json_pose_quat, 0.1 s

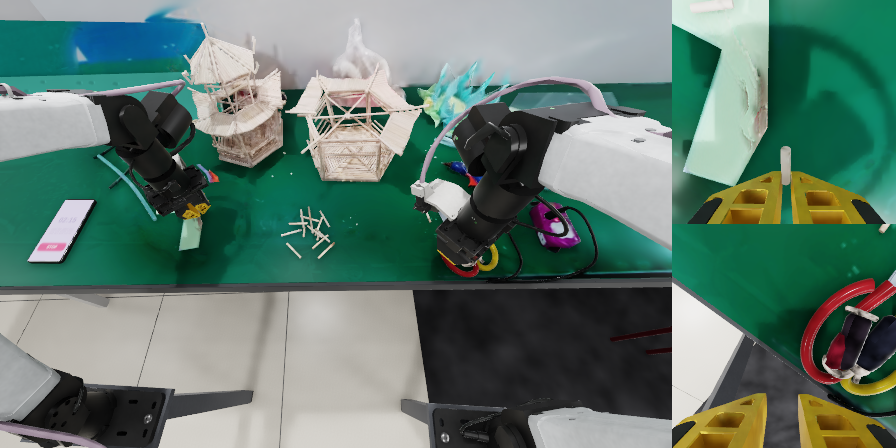R 267 -256 102, 1 1 -100, 69 -72 0, 15. L 360 241 54, 3 -2 -100, 61 -79 3, 3. Camera 60 -78 528, 50 5 -86, 5 -100 -3
{"right": {"position": [0.267, -0.256, 0.102], "rotation": [0.003, -0.929, -0.371, -0.008], "gripper": 0.015}, "left": {"position": [0.360, 0.241, 0.054], "rotation": [0.013, 0.946, 0.323, 0.012], "gripper": 0.003}}

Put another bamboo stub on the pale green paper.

{"right": {"position": [0.268, -0.254, 0.102], "rotation": [0.003, -0.929, -0.370, -0.008], "gripper": 0.014}, "left": {"position": [0.358, 0.268, 0.033], "rotation": [0.000, 0.952, 0.307, 0.000], "gripper": 0.000}}
